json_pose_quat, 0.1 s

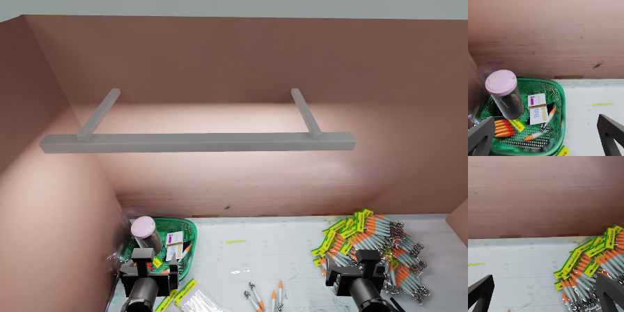R 443 -254 371, 93 -2 -37, -1 -100 1, 89. L 436 258 370, 92 4 -39, 4 -100 -2, 90. Base. Head 0 44. Camera 158 59 1000, 74 -1 -67, 1 -100 2
{"right": {"position": [0.443, -0.254, 0.371], "rotation": [0.008, 0.828, -0.003, 0.561], "gripper": 0.089}, "left": {"position": [0.436, 0.258, 0.370], "rotation": [0.019, -0.833, -0.009, -0.553], "gripper": 0.090}, "base": [0.000, 0.000, 0.000], "head": [0.000, 0.774]}

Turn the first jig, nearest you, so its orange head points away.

{"right": {"position": [0.443, -0.253, 0.371], "rotation": [0.008, 0.828, -0.002, 0.561]}, "left": {"gripper": 0.089}, "base": [0.004, 0.001, 0.000]}
